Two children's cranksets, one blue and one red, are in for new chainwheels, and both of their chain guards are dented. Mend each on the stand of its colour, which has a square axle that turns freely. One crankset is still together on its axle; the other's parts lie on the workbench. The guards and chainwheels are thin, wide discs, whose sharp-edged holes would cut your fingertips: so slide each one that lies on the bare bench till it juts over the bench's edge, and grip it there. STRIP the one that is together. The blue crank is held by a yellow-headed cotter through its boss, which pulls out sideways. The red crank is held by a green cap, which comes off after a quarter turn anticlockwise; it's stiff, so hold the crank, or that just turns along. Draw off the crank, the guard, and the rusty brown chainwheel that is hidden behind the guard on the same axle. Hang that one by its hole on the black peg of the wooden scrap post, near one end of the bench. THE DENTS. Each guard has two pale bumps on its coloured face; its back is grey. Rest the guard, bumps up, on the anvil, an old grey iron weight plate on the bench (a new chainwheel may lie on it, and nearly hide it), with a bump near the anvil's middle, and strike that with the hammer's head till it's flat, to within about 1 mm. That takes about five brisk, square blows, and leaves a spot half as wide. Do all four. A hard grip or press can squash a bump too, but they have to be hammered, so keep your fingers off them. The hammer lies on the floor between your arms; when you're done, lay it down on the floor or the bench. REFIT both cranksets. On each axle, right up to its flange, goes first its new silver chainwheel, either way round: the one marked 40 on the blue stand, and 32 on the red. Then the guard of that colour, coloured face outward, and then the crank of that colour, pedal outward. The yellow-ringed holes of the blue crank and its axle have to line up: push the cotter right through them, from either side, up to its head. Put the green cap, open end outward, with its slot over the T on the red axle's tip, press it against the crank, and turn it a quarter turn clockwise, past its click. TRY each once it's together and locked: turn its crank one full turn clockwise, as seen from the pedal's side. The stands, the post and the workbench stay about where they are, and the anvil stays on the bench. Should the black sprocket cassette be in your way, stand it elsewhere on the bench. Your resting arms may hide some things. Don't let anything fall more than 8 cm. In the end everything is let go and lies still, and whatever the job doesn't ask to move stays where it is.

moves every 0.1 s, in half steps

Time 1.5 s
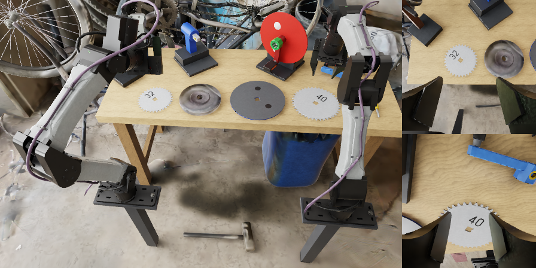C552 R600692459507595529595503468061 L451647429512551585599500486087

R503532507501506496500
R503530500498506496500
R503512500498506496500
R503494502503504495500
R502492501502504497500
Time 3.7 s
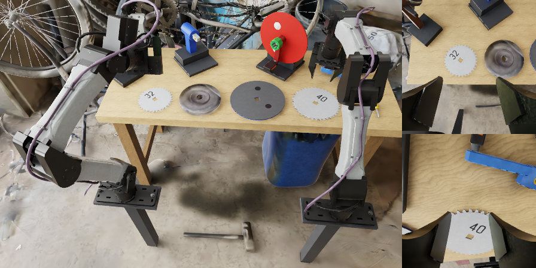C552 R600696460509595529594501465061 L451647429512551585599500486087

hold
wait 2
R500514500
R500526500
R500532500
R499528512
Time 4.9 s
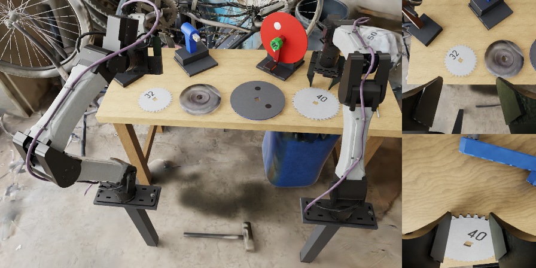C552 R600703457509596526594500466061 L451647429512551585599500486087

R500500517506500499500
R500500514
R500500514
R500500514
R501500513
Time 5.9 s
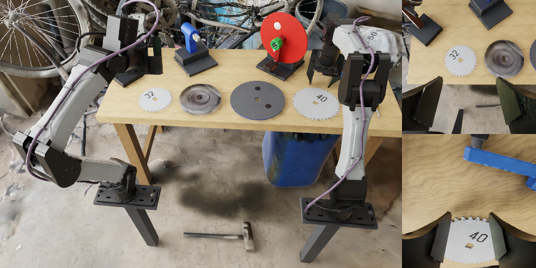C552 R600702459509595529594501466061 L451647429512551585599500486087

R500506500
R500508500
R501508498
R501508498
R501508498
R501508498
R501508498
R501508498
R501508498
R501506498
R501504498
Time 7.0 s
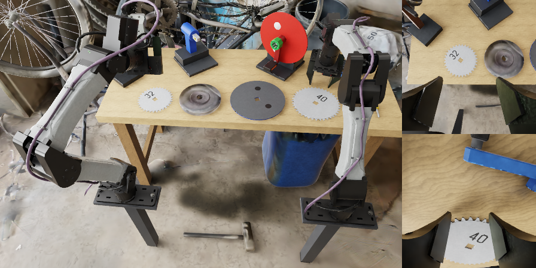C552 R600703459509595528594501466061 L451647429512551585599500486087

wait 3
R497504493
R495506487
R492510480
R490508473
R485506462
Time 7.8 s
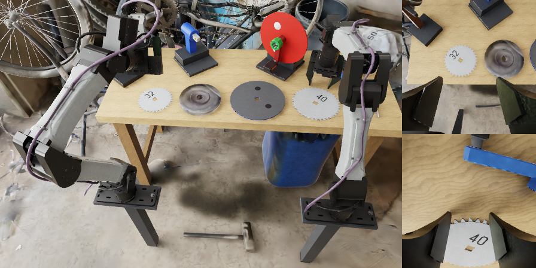C552 R600703459510595531594501466061 L451647429512551585599500486087

R480508449
R475508438
R472508432493500503500
R471508430492500504500
R470508428490500503500
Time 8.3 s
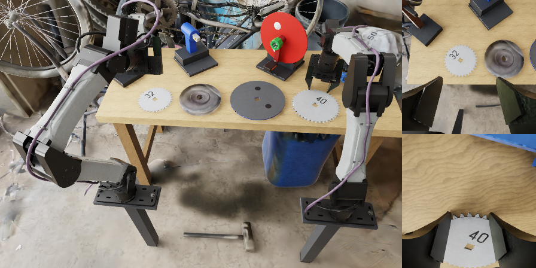C552 R598703453512593534594501466061 L451647429512551585599500486087

R468508424489498505500
R469508422489498505500
R470508425489498505500
R472506432489500505500
R476504441489500505500
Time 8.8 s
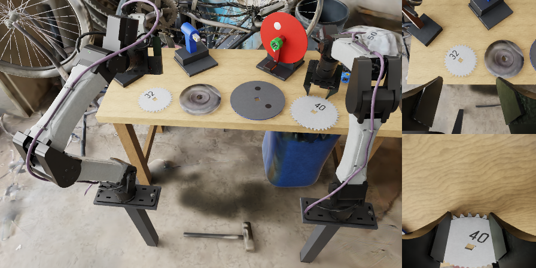C552 R595703445512594533594501466061 L451647429512551585599500486087

R478500445489500505500
R479498446489498505500
R480496445489498505500
R483496448489498505500
R485496452490498503500
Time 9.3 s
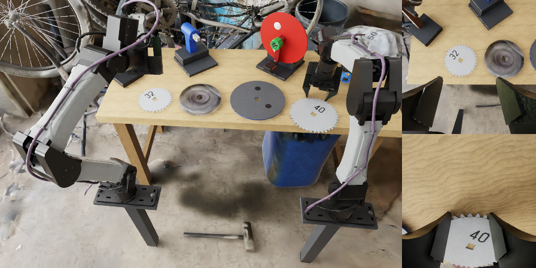C552 R593703443511594533594501465061 L451647429512551585599500486087

R487496456490498503500
R486496458490498503500
R486496458490498503500
R486496458492498504500
R489496463492498504500
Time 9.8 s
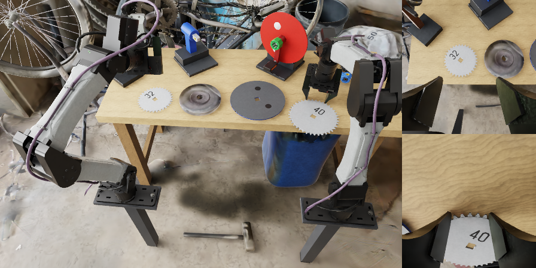C552 R592703440511595531594500466061 L451647429512551585599500486087

R492496477495500504500
R496496492
R497496500
R498496503
R497496505
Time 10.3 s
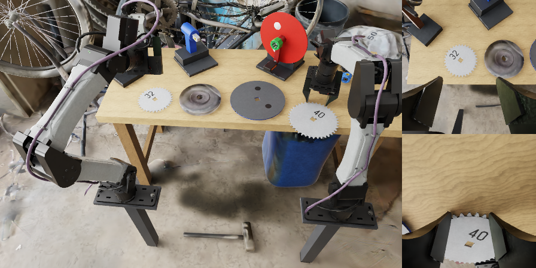C552 R592703437511595528594499465061 L451647429512551585599500486087

R498496506
R498496506
R498496506
R499496504
R501498506
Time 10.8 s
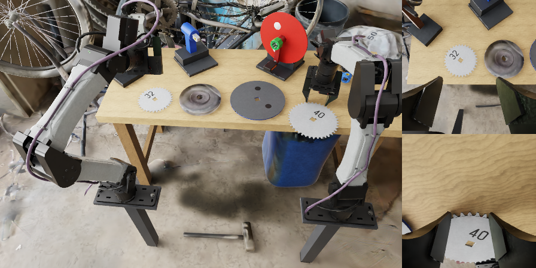C552 R592703437510595528594500466061 L451647429512551585599500486087

R501498506
R501498506
R502498504
R502500504
R502500504
hold
R505476506 L526512494509506509460
R507450510 L554522486514514518460
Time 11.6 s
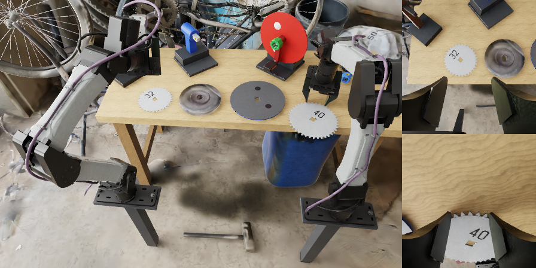C552 R591702437510595528594501466061 L453650428513551585599502483060

R515430506501506498500 L591538476528522530460
R522424496500514500500 L607532477543524536475
R545448446497530500500 L618528478556524542483
R569466402494548501500 L620520482563522542495
R591480368494560501500 L626518484567520540500
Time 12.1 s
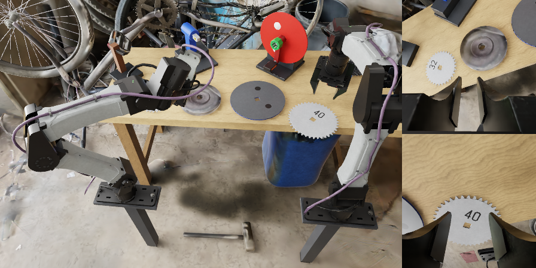C552 R597690431512595530588504453061 L480666417527540588584535458025

R597492356494564498500 L630522482566518542500
R597506356492564497500 L634520477566520539500
R596514354492562497500 L639514473562522537500
R596514354493562495500 L641514467561524536500
R596514354493560495500 L641512463559526534500
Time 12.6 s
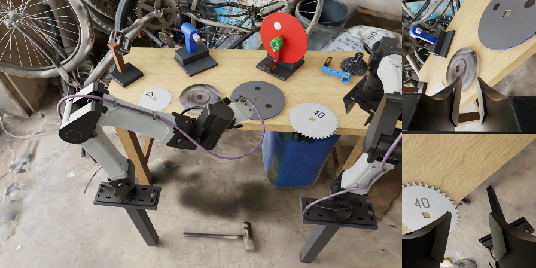C552 R615690401521595522561505421061 L508681409539520590553574460025

R593512355492558494500 L642518458558528536500
R591514354491556496500 L642520456557530538500
R581516361490550497500 L645518458555530536500
R572514367490542497500 L653512461553532533500
R555514394490528500500 L637508472544532524500
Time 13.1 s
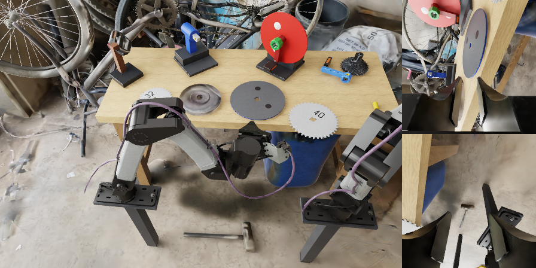C552 R633691374530595511522504403061 L534697402553509584517596479025

R542512417492518501500 L619512484539530521500
R521510453493504503500 L596512492533526516500
R509508477493498503500 L584514498528522512500
R501506491496494502500 L575516502524520512500
R499506494496494502500 L570518505519520511500
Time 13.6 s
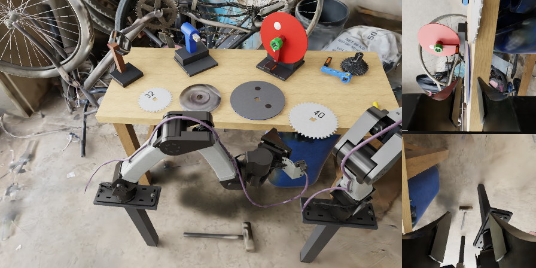C552 R637692366531595506515502401061 L551704400564504577501600494025

R499506494496494502500 L562514512516516509500
R499506494496494502500 L557510513514512505500
R501506496 L551504511509508501500
R500506497 L549500507506506499500
R501504498 L535498505504504498500
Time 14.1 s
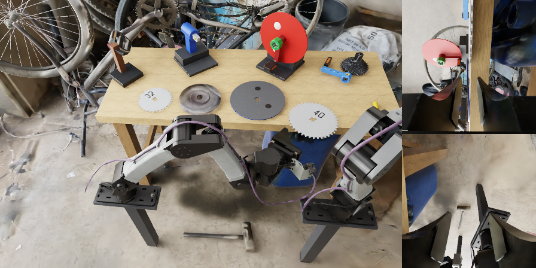C552 R637692365531595506518500402061 L559705401568501574499600499025

L523504506
L513512506504502505500
L510516507503502507500
L510516507502502504500
L510514507
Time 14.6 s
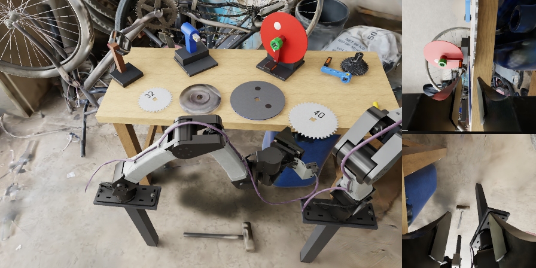C552 R637692365530595506518500402061 L561705402568501573499600500025

L508512506
L505506503
hold
hold
hold
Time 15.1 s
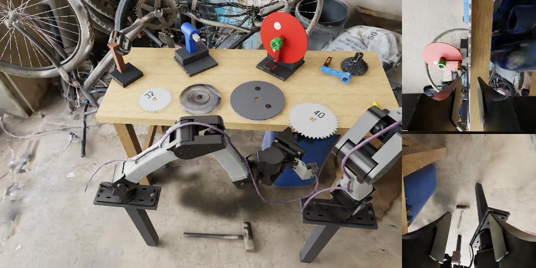C552 R637693365530595505518500402061 L562706402569501573498600500025

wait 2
L510510500499502504500
L519520501500502510500
L526520501500502510500
L527518504499500509500
L524512505500500507500
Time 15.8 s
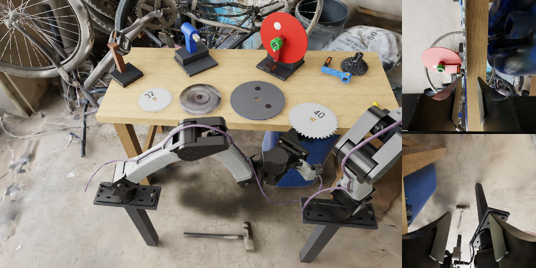C552 R637693365530595505518500402061 L566707402569502572496600500025

L524508505
L524508505
L525510506
L524500505499498502500
L523490506500498497500
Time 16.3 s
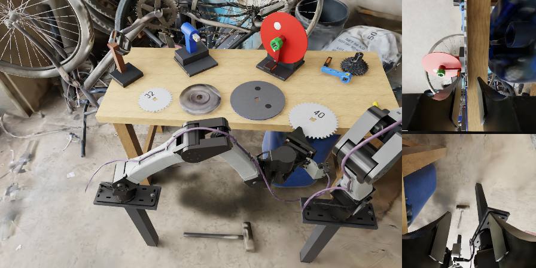C552 R637693365530595505518500402061 L571707403569502572497600500025

L514490505
L505498503
L498508503
L496510502
L496508502
L496508502
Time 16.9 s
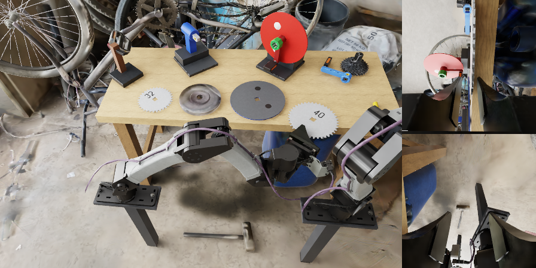C552 R637693365530595505518500402061 L573705403569500572499600501025

L496508502
L497508500
L497506500
L497506500
L497504500
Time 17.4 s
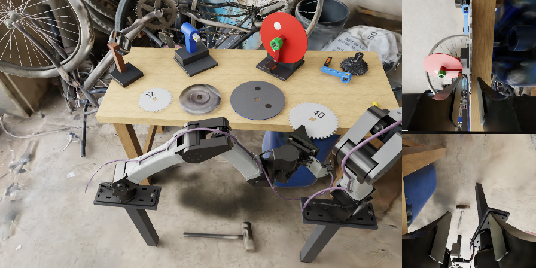C552 R637693365530595505518500402061 L573706403569501572498600501025

hold
hold
L497502500500500500475
L497502500500500500475
L498502499500500500489
L497498500
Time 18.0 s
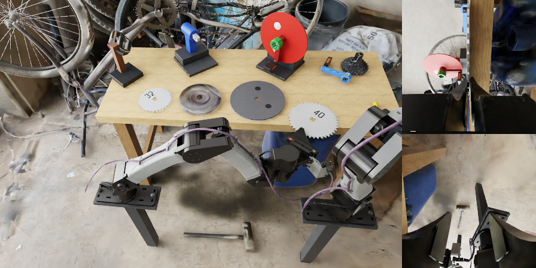C552 R637693365530595505518500402061 L573706403569501572497600501003

hold
hold
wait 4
L500472500
L500448500
R477498518507498500500 L488432506498504496497
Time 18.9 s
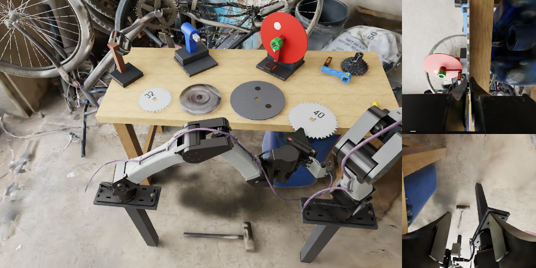C552 R637692365530595505518500402061 L572706403569502572497600501003

R453494538514494500500 L476414513496506492497
R418490567527488497500 L467400523492508487497
R387488584536486498500 L466390527491510479497
R364492592542486500500 L464384526488512472497
R360492594544490504500 L464378526488514465497
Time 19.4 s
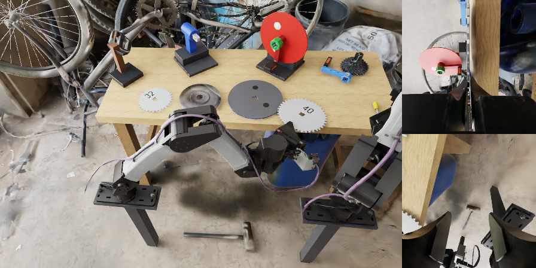C552 R619688380531591528533517407061 L563702409571508570493600496003

R362494598545492505500 L458372529484516460497
R370492601548496505500 L452368530484518457497
R380490601549502500500 L428362542478520448497
R387486604553506498500 L411358552474524440497
R393480610556508498500 L396358564469526434497
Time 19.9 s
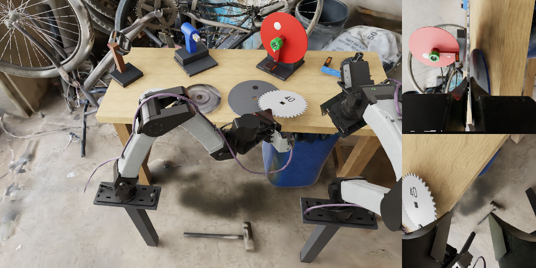C552 R588686399519580556550541424061 L544696420575512565502598480003

R396476615558510497500 L391356567466526427497
R396474620560508498500 L394356567464528423497
R390474621560506498500 L400360562462530422497
R388468620563504498500 L409366566458530424497
R382456618568502501500 L413376568456532427497
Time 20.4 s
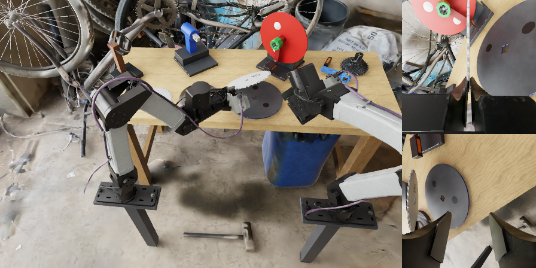C552 R562685419515561577557559443061 L516685441578506562531583453003

R381450617568500501500 L416390570451534431497
R378448614569498502500 L415408568446536437497
R374444612568496501500 L419414565442536440497
R369432608570494501500 L425404567442536440497
R365418608574492503500 L431396574447536440497
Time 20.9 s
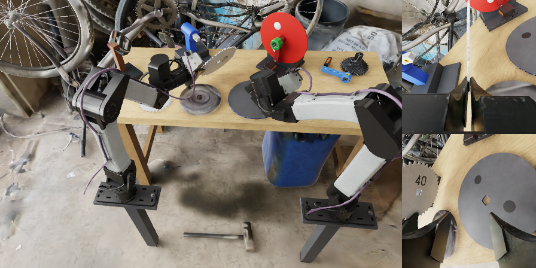C552 R535686439508535593563571468061 L490679462581502558552543426003

R361406607574490506500 L433412578446534445497
R361404603576490507500 L448446563448532456497
R361406596574488506500 L463466549453530467497
R371414582571488506500 L485466528468528475497
R380422569567488506500 L495458521481524482497
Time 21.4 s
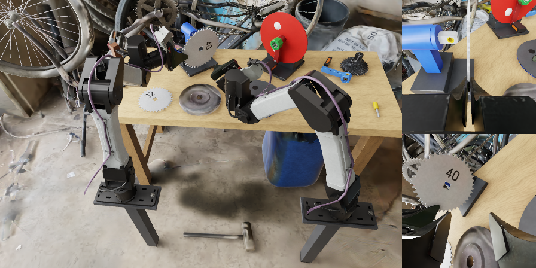C552 R507679461499499600565576502061 L476677478585500552552504415003

R402434546558488504500 L498452516494518488497
R416446529549488503500 L498446520503514492497
R446460504533490501500 L502448514506510495497
R467468491522492501500 L504450508508508496497
R480476483514492500500 L509452501508508496497
